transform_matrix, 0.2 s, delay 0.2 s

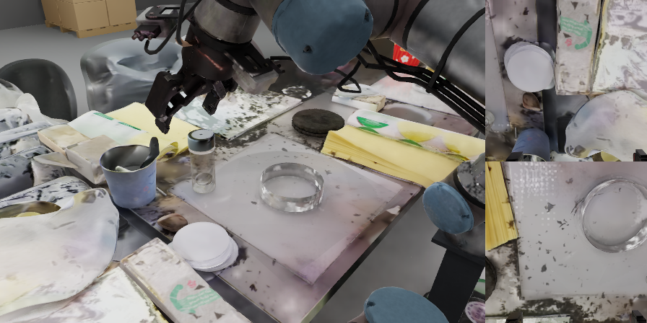R 450 -242 382, 42 2 -91, -1 100 1, 87. L 367 346 426, 49 2 -87, -1 100 2, 88. Camera -55 676 669, 58 -63 -52, -73 -68 1
right matrix: -0.908 -0.007 0.418 0.450 -0.001 1.000 0.016 -0.242 -0.418 0.014 -0.908 0.382; gripper: 0.087
left matrix: -0.871 -0.013 0.490 0.367 -0.004 1.000 0.019 0.346 -0.491 0.015 -0.871 0.426; gripper: 0.088

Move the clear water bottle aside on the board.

right matrix: -0.950 -0.007 0.312 0.553 -0.005 1.000 0.005 -0.109 -0.312 0.003 -0.950 0.320
